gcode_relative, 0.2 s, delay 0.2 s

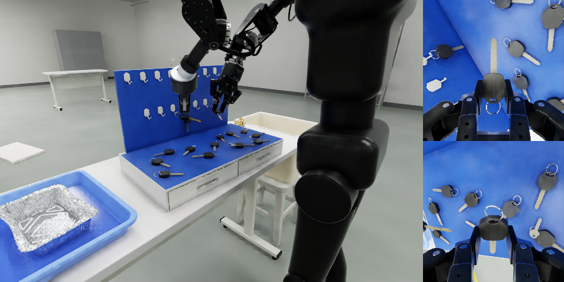R 372 1 214, 12 39 -91, -24 -88 -41, 32. L 388 147 217, 42 -34 -84, -63 56 -54, 29. Camera -186 624 410, 64 -67 -36, -72 -69 0

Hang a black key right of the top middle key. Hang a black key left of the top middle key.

T1 G91 G1 X8.8 Y-2.6 Z8.1 A-0.2 B-2.4 C1.6 S18.1
T2 G91 G1 X8.1 Y-4.5 Z7.1 A2.2 B-2.2 C-2.7 S15.2
